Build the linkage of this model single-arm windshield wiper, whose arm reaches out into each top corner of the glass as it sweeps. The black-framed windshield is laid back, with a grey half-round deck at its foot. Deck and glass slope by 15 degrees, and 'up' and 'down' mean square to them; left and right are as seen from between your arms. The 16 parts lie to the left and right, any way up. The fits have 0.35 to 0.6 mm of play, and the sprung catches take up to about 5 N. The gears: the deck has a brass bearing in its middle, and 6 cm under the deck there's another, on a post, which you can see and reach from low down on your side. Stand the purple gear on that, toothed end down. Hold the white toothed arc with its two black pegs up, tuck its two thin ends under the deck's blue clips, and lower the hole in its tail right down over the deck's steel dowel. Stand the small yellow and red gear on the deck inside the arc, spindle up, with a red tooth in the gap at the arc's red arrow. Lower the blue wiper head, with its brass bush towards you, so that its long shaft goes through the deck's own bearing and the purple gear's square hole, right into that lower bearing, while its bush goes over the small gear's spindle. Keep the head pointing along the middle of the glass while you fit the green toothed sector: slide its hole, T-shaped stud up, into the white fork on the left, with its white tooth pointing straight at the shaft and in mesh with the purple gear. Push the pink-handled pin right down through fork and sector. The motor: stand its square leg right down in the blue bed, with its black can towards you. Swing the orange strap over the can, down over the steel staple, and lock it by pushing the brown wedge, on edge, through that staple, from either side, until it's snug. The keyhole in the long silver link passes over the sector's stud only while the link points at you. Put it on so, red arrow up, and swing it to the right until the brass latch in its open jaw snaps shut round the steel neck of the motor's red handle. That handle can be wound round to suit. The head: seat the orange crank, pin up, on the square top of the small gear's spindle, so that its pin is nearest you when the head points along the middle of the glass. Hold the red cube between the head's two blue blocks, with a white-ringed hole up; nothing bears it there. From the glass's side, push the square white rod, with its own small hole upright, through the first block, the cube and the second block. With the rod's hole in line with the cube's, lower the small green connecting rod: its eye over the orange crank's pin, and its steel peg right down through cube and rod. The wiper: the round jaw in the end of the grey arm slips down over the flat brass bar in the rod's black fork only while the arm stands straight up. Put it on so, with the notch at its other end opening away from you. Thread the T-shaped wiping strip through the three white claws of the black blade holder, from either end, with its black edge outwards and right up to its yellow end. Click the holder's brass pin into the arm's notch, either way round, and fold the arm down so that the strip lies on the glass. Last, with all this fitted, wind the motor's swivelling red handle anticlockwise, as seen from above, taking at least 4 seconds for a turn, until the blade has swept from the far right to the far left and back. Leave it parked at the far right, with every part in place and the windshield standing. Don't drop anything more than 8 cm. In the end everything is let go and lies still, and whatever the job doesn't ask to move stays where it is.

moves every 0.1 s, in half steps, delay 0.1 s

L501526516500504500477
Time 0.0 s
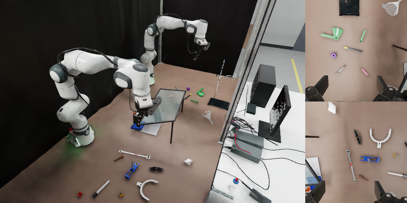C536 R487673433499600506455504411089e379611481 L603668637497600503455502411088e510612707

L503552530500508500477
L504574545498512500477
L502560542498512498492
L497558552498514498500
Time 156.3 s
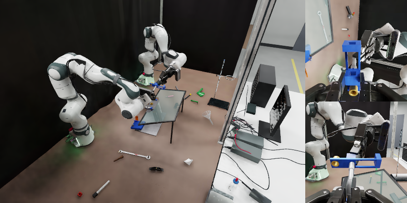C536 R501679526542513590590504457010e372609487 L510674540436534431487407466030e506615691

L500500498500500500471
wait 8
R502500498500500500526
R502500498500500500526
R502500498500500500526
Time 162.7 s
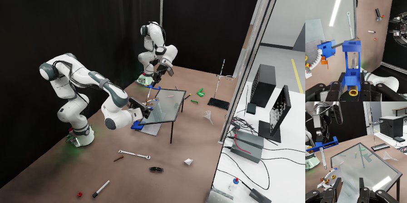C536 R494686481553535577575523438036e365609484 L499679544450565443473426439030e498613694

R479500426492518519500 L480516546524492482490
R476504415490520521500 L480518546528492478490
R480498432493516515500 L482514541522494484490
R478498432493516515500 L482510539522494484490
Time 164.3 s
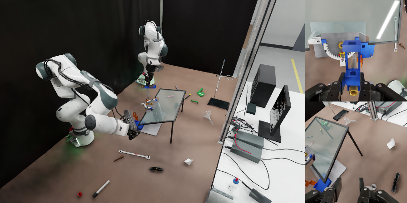C536 R479695437553569550535536413036e362609484 L490685555483596477464473411029e495614691

R472508431492516519500 L502514504526494484490
R467512419492518523500 L503514506530494481490
R478508436495514516500 L502510502523496486490
R478512432494514518500 L504518498521496488490
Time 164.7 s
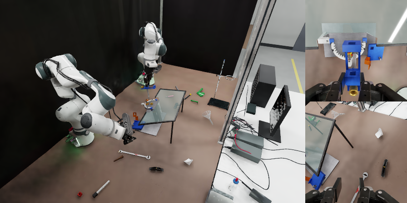C536 R473696428549576542523535409036e362609483 L490687556491599488465486407030e495617684

R477516426492516521500 L510526499519496488490
R472520413492520525500 L516532503521496486490
R482514434492514517500 L512524503517496490490
R480514430494514518500 L514532501511498493490
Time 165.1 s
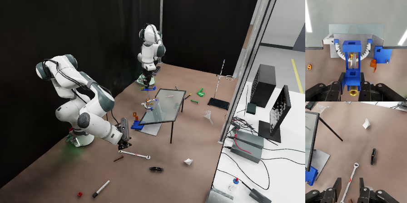C536 R468698417544583535511534407036e363609482 L490691556496600497467496406030e496620678

R477516426492516519500 L518540500507498495490
R470518413492518523500 L524548502507500495490
R480514432492514517500 L522538504505500494490
R481514428494514520500 L518526506
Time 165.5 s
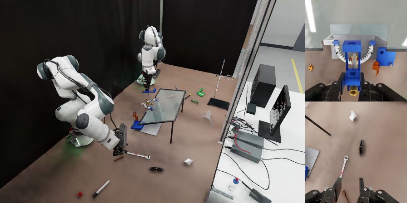C536 R463701407538588528500531405036e366610480 L491696555497600500467499406030e497623674

R477518424492516521500 L513514507
R472520413492518525500 L513504509
R482514430494514520500 L513502511
R481516428494514520500 L509500511
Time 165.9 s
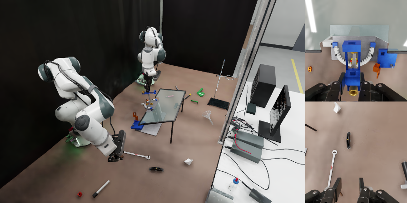C536 R458703397530593522488526404036e369610477 L491699554498600501467500406030e497623673

R477516424494516522500 L507500511
R470518413492518525500 L505500511
R478514432494512520500 L503500510
R478514430494512520500 L501498510
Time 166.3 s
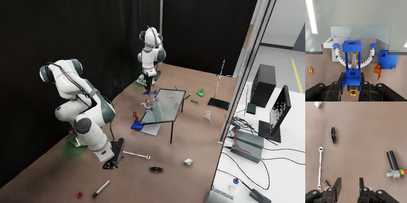C536 R454706386522596515476521405036e373611473 L492699554499600501467501406030e497623673

R475516427494514522500 L501496508
R471516421494516526500 L501496508
R478512436496514520500 L501496506
R481512440498512518500 L502498504
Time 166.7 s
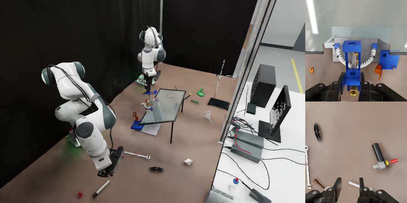C536 R449708376513599510467514407036e377613468 L492699555500600501467501406029e497623674

R485510448498510518500
R484508452497508516500
R488506457497506514500
R489504465499506512500
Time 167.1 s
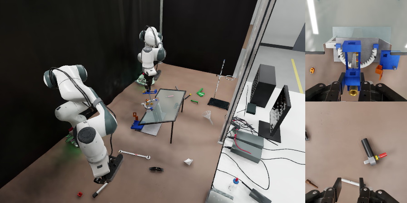C536 R446710368506600508460509409036e381615464 L493699556500600501467501406029e497623675

R491502471499504510500 L498500496
R492502475499504510500 L498500496
R494502477499502510500 L498500496
R494502479499502510500 L498500496
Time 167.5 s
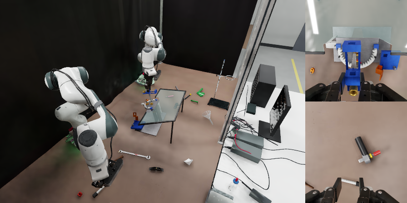C536 R445711364502600506457507410036e384617462 L493699556500600501467501406029e497623675

R494502477499502508500 L498500496
R495500484499502506500 L498500496
R497500488 L498500496
R499498494 L498500496
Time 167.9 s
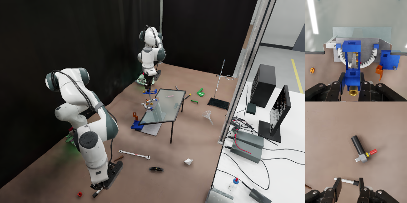C536 R444712362500600505455505411036e385617461 L493699556500600501467501406029e497623675

R500498496 L498500496
R500498496 L498500496
R500498496
R502498496
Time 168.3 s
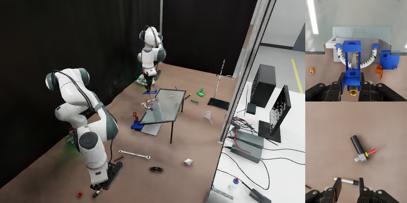C536 R443712362500600506455505411036e385618460 L493699556500600501467501406029e497623675

hold
hold
hold
hold
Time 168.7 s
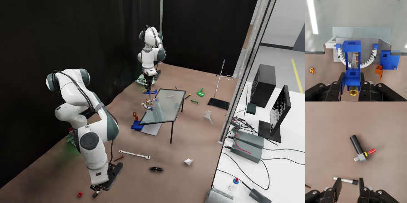C536 R444712361499600506455505411036e386618460 L493699556500600501467501406029e497623675

hold
hold
hold
hold
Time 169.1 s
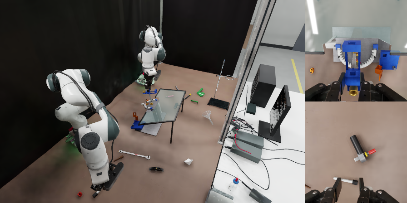C536 R444712361498600506455504411036e386618460 L493698556500600501467501406029e497623675

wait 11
L500506502
L500512500
L500514500
L500518498
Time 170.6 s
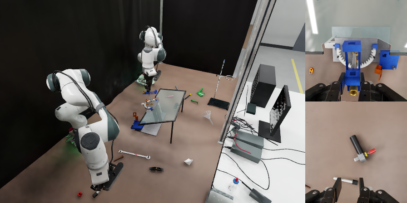C536 R444712361498600506455504411036e386618460 L493699555500600501467501406029e497623674

L500520496498502500490
L500520496
L500516496
L500512498
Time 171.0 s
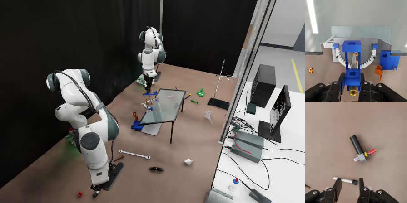C536 R444712361498600506455504411036e386618460 L492701555499600502467501406029e497624673

L500508500
L500506502
L502506502
L502506502
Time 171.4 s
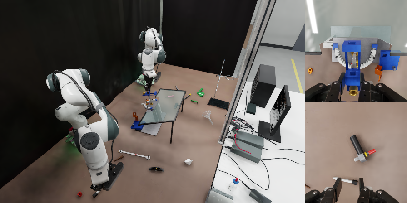C536 R444711361499600506455504411036e386618460 L492702554499600501467501406029e497624673

L502504504
L504502504
L503498506
L503496506
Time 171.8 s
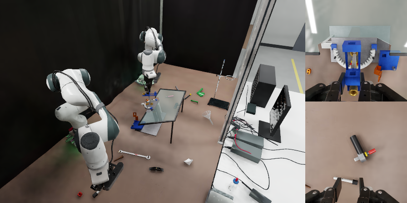C536 R444711361498600506455504411036e386618460 L492703554499600501467500406029e497624673

L503496506
L503494506
L504494504
L504496504
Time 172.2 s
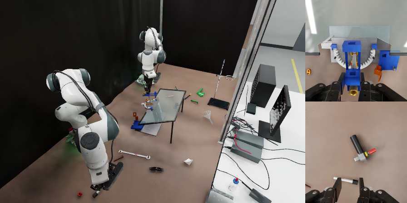C536 R444711361498600506455504411036e386618460 L492703554499600500466500406029e497623673

L504498502
hold
hold
hold
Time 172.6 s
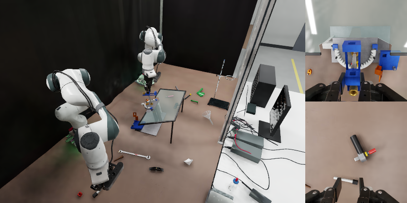C536 R444711361498600506455504411036e386618460 L492702555499600500466500406029e497623674

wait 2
L502504498
L502508496
L502512496
L504514496
L505516494
L507518495
L507520493
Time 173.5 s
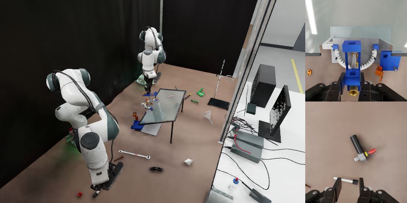C536 R444711361499600506455505411036e386618460 L493704555500600500466500406029e497623674

L507522493
L505520492
L505522492
L505526494
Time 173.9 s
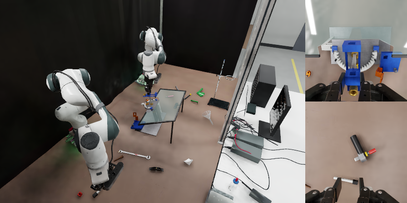C536 R444711361499600506455505411036e386618460 L493705555500600500466500406029e497623674

L507528495
L507532495
L509532495
L507532495
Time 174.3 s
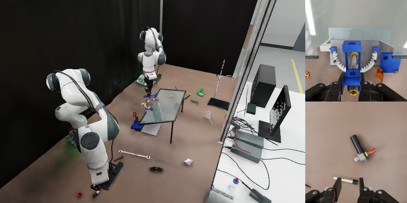C536 R444711361499600506455504411036e386618460 L494707555500600499466499406029e498623674

L509532495
L509534495
L507530495
L507530495
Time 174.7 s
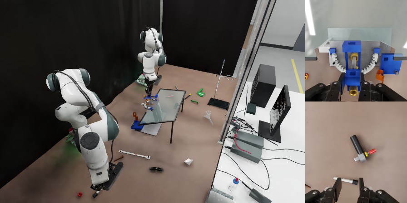C536 R444711361499600506455504411036e386618460 L494709554500600499466499406029e498623674

L507530495
L507532495
L507532495
L507534495
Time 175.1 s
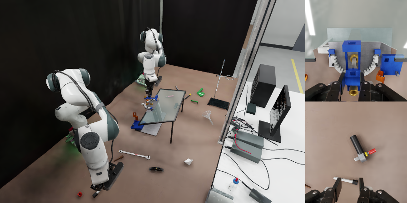C536 R444711361499600506455504411036e386618460 L495711554500600499466499406029e498624673

L507534495
L509534495
L507532495
L507532495
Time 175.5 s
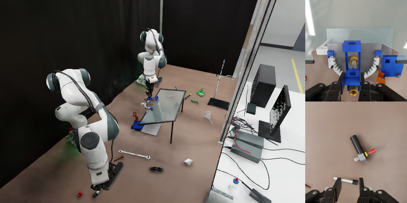C536 R444712361499600506455504411036e386618460 L496714554500600499466499406029e499624673

L507532495
L507534495
L509534495
L509534495
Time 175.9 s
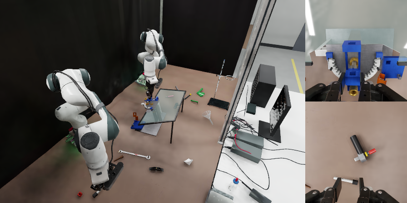C536 R444712361499600506455504411036e386618460 L496716554500600499466499406029e499625672

L507532493
L507532493
L507532493
L507532493
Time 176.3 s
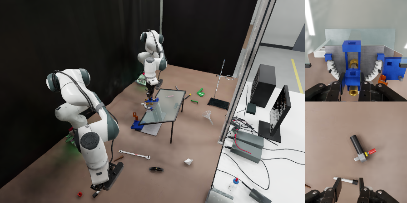C536 R444712361499600506455504411036e386618460 L497719554500600499466499406029e499625672

L509534493
L509536495
L509538495
L508534497
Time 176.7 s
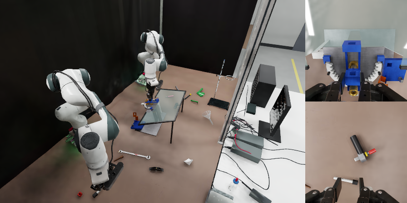C536 R444712361499600506455504411036e386618460 L497720553500600499466499406029e500626671

L506528497
L504522498
L504520498
L504520498
L504520498
L504520498
L504520498
L502516498
L502512498
L502510498504496500490
L502508498504494502490
L502508498504494502490
L500508498504494500490
L500508498506502501490
L500508498508510501490
L500508498506504501490
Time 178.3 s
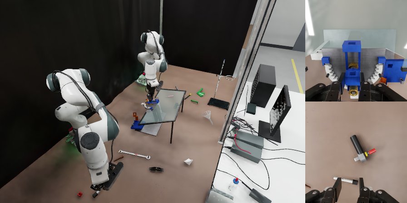C536 R444712361499600506455504411036e386618460 L498722553500600499466499406029e500626670

L500508498504498500490
L500508500
L500506500
L500506500
L500506500
L500506500
L500506500
L500506500
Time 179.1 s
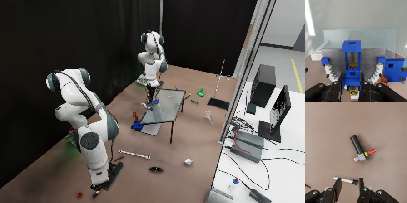C536 R444712361499600506455504411036e386618460 L498722553499600500465500406029e500627670

L500506500
L500510500
L500510500
L500506500
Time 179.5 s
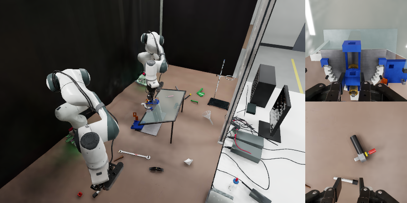C536 R444712361499600506455504411036e386618460 L498724553499600501466500406029e500627669

L500506500
L500506500
L500506500
L500506500
L500506500
L500506500
L500506500
L500506500
L500506500
L500504500500498500526
L500502500500498500526
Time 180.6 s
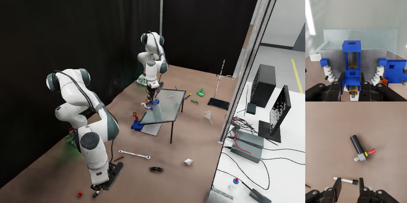C536 R444712361499600506455504411036e386618460 L498724553499600501466500406030e500627669

L500488500500498500526
L498472498500498500519
L495440493496500500506
L493414489
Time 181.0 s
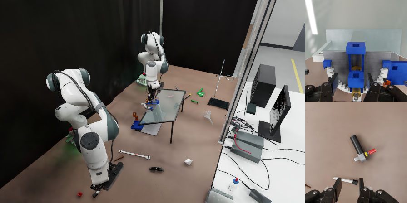C536 R444712361499600506455504411036e386618460 L499724554499600503466503406055e501628669

L491424489
L486440495
L484458499
L484470501
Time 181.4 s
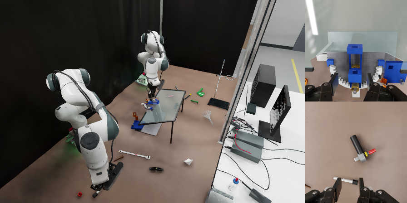C536 R444712361499600506455504411036e386618460 L500718553500600502467502406055e500627669

L484474501
L484474499
L486476501
L490480501
